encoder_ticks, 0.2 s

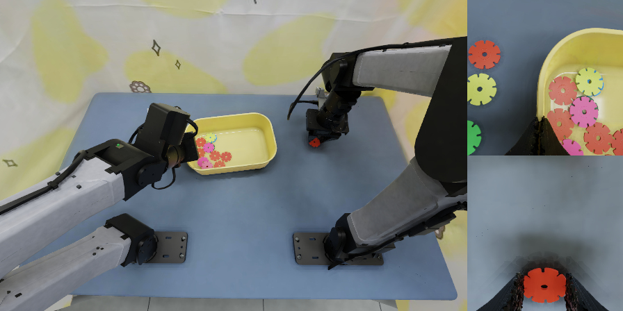R joints 0 102 63 -52 -1 8, 296 -226 18, -3 1 -100, -14 -99 0, 32. L joints -27 58 26 -22 -15 -34, 251 147 63, 61 -4 -79, 13 -98 15, 3. Camera -13 7 538, 44 2 -90, 1 -100 -2
2053,3212,2765,1453,2042,2135,32,1740,2713,2346,1797,1882,1664,3

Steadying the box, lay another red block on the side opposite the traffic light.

2051,3222,2766,1478,2042,2128,29,1740,2713,2346,1797,1882,1664,0
